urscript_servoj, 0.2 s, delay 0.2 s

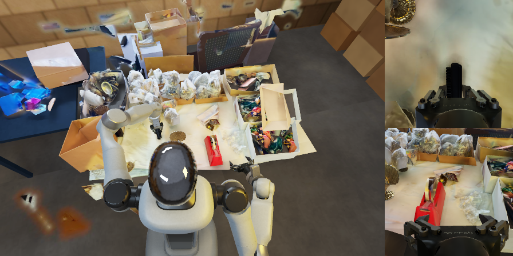R joints -121 72 72 135 19 -32 -38, 302 -345 180, 78 21 -58, 27 -96 2, 102. L joints 158 69 -76 -60 2 -31 45, 576 171 15, 0 0 -100, -27 96 0, 32. Camera -199 -39 1368, 52 -3 -86, -2 -100 2
servoj([-2.1038, 1.2580, 1.2527, 2.3552, 0.3332, -0.5634, -0.6637]) # right
rq_move(0) # right
servoj([2.7549, 1.2105, -1.3204, -1.0512, 0.0383, -0.5361, 0.7926]) # left
rq_move(174) # left

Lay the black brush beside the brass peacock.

servoj([2.7250, 1.2004, -1.3221, -1.0763, 0.0234, -0.5383, 0.8119]) # left
rq_move(231) # left
